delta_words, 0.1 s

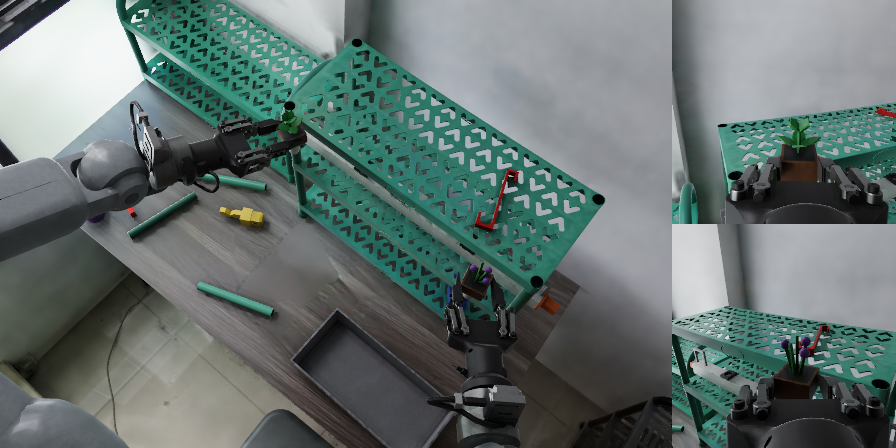R 209 868 323, 6 28 96, 100 2 -7, 50. L -73 840 566, 87 22 44, 45 0 -89, 38. Camera 1320, 0 90 43, 100 0 0

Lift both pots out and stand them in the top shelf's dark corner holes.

R right 46 up 48 near 3 tipaway 1 ccw 2 tipright 1 close 43 L left 12 up 48 away 35 tipaway 1 cw 5 tipright 1 close 38
